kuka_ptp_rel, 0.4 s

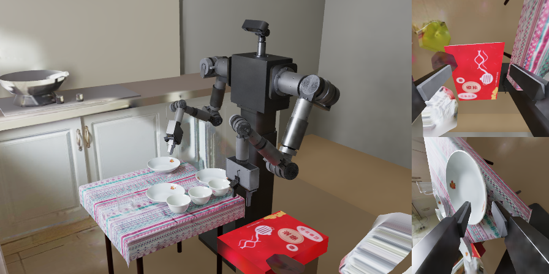R joints 89 -72 -79 -115 47 82 53, 378 -291 62, 53 44 -73, -55 -47 -69, 28. L joints -116 -87 105 -110 -13 135 -22, 451 429 118, -1 0 -100, 1 -100 0, 80. Camera 1328 1484 878, -52 -78 -34, -83 56 0

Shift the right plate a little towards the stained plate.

R: PTP_REL {A1 -1.02, A2 -0.69, A3 -1.15, A4 2.53, A5 -0.78, A6 -3.65, A7 -2.06}
R: GRIP(26.1)
